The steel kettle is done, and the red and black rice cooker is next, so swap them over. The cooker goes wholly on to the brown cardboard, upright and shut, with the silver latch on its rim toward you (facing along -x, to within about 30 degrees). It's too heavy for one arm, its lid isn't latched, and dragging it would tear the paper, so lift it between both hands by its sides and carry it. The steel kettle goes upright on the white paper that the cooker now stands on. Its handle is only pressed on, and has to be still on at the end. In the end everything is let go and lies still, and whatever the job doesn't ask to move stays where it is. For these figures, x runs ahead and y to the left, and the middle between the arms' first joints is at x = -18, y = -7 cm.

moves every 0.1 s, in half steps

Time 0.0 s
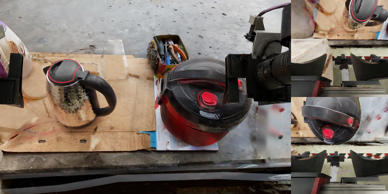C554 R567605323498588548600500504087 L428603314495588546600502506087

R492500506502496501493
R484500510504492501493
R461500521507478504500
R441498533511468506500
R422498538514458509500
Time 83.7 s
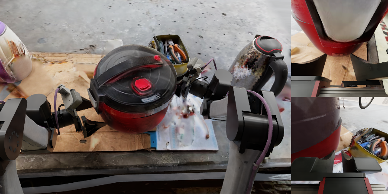C554 R530659384412501548548497588024 L471665346589506546546495412088

R363506444495438503500 L486450491523496506500
R370506440495440503500 L492452493523500506500
R369508438497440503500 L490456492522498505500
R366510435495438503500 L490460492519498506500
R371510432495440503500 L492462493519500506500
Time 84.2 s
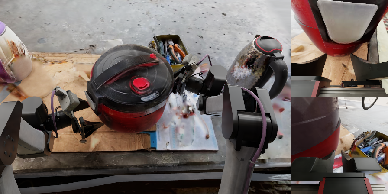C554 R527659386410501544544497590024 L469664346586507550551497414088

R367512431495440503500 L489466490517498506500
R372514428495442503500 L492470491513500504500
R377512426493442502500 L494472492512500502500
R373516426492440504500 L490476491511498504500
R373514424492442504500 L493478489509498503500
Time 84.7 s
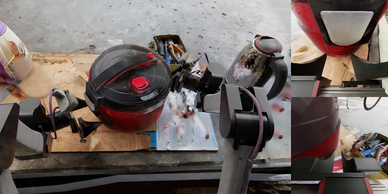C554 R524658388409501541541496591024 L468662345585506553553501415088

R376516423492442504500 L492478491509498503500
R371518424491442503500 L489482490508496503500
R374518423491442503500 L490482491508498503500
R376518421489442503500 L492482491508498503500
R382518419489444503500 L494482492508500503500
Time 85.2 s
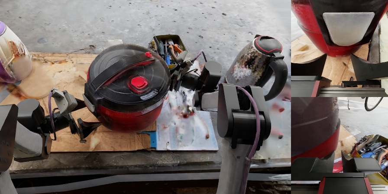C554 R522658389408501540540495592024 L467662345584507555555501416088

R384518417491444503500 L494482492508500503500
R384518417491444503500 L494482492508500503500
R384518417491444503500 L494482492508500503500
R375520421491442503500 L489484490508496503500
R375520419491442503500 L490484491508496503500
R378520417489442503500 L490484491506498502500
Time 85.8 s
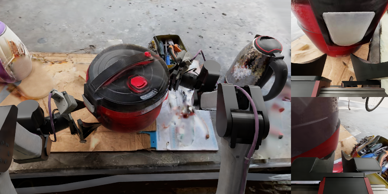C554 R521658389408501539539495592024 L467662344583507556556502417088

R382520417489444503500 L492484493506500502500
R382520417489444503500 L494482494506500502500
R383520415491444503500 L494482492506500502500
R383520415491444503500 L494482494506500502500
R383520415491444503500 L494484494508500503500
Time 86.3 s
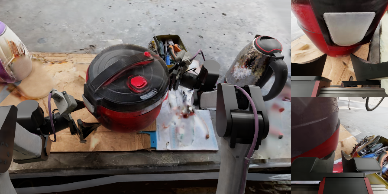C554 R521658389408501539539495592024 L467662344583507556556502417088

R383520415489444503500 L494484494508500503500
R385520416489444503500 L494484494508500503500
R385520416491444503500 L494484494508500503500
R383520415491444503500 L494484494508500503500
R383522415491444503500 L494484494508500503500
R385522416489444503500 L496484494506502500500
R500500500500500500500 L500500500500500500500
L500500500500500500500
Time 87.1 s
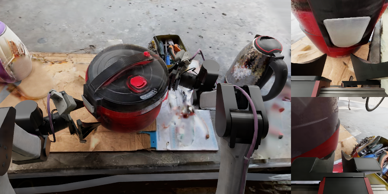C554 R520658389408501539539495592024 L466661344582506556556504417088

R491502495
R489502494
R494502494 L494502498
R497502495 L491502497
R508504494 L484504491
R515506492498494499500 L475506486498502499500
R523514489496490501500 L470514488495506496500
R528524486494490500500 L473524493494512494500
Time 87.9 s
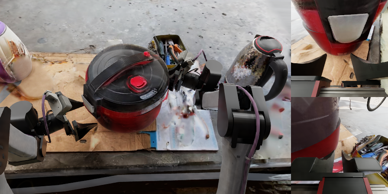C554 R523658388407501536536496593024 L463661343583505556555505417088

R526536479492486499500 L480536502490518492500
R521550473489484501500 L485548512488522492500
R513556473492486499500 L492548518490524492500
R506566470492490499500 L498546520494524494500
R501566477492494499500 L498536514496518494500
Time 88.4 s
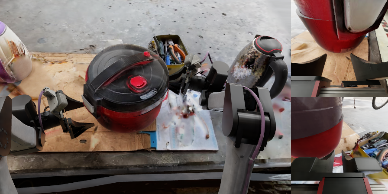C554 R527660384405501530530499595024 L461667346590504544544499410088

R496572475492498499500 L501532511497514497500
R493574477491502501500 L503532511497514497500
R491574476489504501500 L501532515498512499500
R494572481485504501500 L503530511498510499500
R492566485485506501500 L501524509500508500500
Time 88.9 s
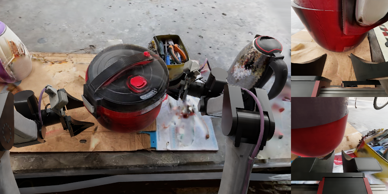C554 R527664381405501530530497595024 L461670349592504538539497408088

R490564486487506500500 L502522507501508498500
R489566484485508501500 L504524508501508498500
R490564486487508502500 L504526506497506497500
R491562489485508501500 L505524504496506499500
R491564489483508501500 L506522500494504498500
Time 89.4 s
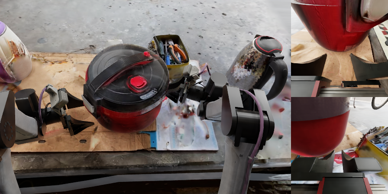C554 R527666379406501533533497594024 L461671350593504536536498407088

R490558491485506501500 L506518502
R490554492487504500500 L504516501
R490550492487504500500 L504518499496504499500
R490550492487502500500 L504518499494504498500
R490550492487502500500 L504514501
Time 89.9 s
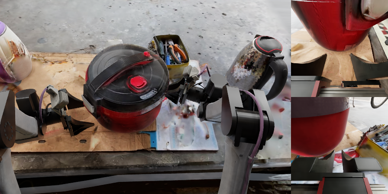C554 R527667379406501534534498594024 L461672350593504536536497407088

R490550492487502500500 L503512503
R490550492487502500500 L504512501
R490548492487502500500 L504512501
R490550492487502500500 L504512501
R490548492487502500500 L504512501
R490548492487502500500 L504512501
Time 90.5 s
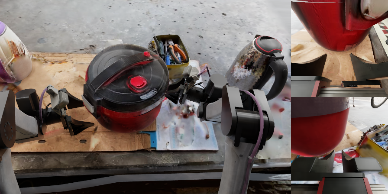C554 R527667379406501534534498594024 L461672350593504536536499407088

R490548492489502501500 L504512501
R490548492489502501500 L504512499
R490548492489502501500 L505512497
R490550492487502500500 L503508499
R490550492487502500500 L501506498
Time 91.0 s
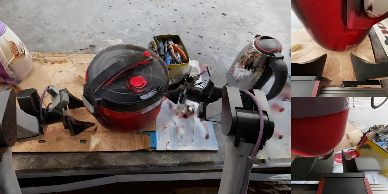C554 R527667379406501534534497594024 L461673350594504535535498406088

R490550492487502500500 L500504500
R490550492487502500500 L500504500
R490550492487502500500 L500504500
R490550492487502500500 L500504500
R490550492487502500500 L500504500
R490542492489502501500 L500504500
R490526492 L500506500
R492510497 L501504498
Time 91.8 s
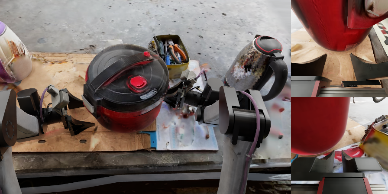C554 R526673378406503535535504594024 L461673350594504534535497406088

R496502501 L501504498
R496502499
R496502499
R496502499
R496502499
R496502499
R496502499
R496502499
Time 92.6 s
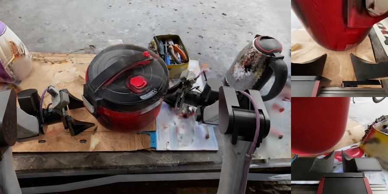C554 R526673378406503535535503594024 L461673350594504534535497406088

hold
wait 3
R498500499 L502500501
R496500499 L506500502
R488500498 L511502504
R484500497 L518504504
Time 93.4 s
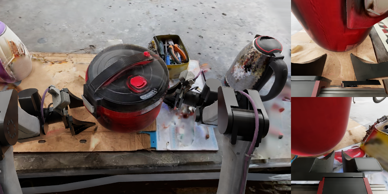C554 R525674378406503535535503594024 L462673351594503534534501406088

R478500495 L522508505494498498500
R478500495 L522508505491496497500
R485500499 L516512501486494498500
R485498499 L515512501484494497500
R480496496 L514510502488494498500
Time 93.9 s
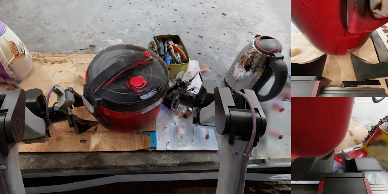C554 R523674378407503537537502593024 L465673352595502533532501405088

R477498494 L518510504490494499500
R473496491 L520508504491496501500
R470496490 L523506506493496502500
R470494490497494501500 L521502507
R470494488497492501500 L516498509
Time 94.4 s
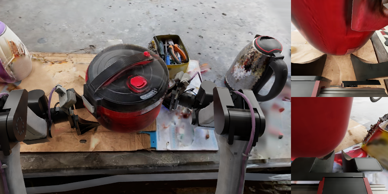C554 R522675378408504540540502592024 L467675352594503533533496406088

R471492486499490502500 L516498508
R471492486499490502500 L516498508
R473492487499488502500 L516498508
R471492486499488502500 L516498508
R471492486499488502500 L516498508
R471492486499488502500 L516498508
R471492486499488502500 L516498508
R471492486499488502500 L516498508
R473492487499488502500 L516498508
R475492487499488502500 L516498508
R475492487499488502500 L516498508
R475492487499488502500 L516498508
R475492487499488502500 L516498508
R475492487499488502500 L516498508
R475492487499488502500 L516498508
R465496478497480503500 L520496502504502501500
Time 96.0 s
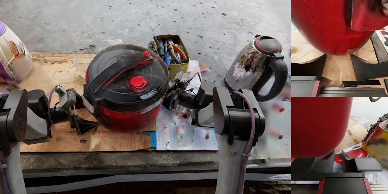C554 R522675378409504541541502591024 L467675352594503533533496406088

R456500467497472503500 L525494496506506502500
R449496462497468503500 L527490494504508501500
R443490456498464506500 L528488497506508502500
R441484455499462504500 L525480500508508503500
R438478452499462504500 L525474500510508501500
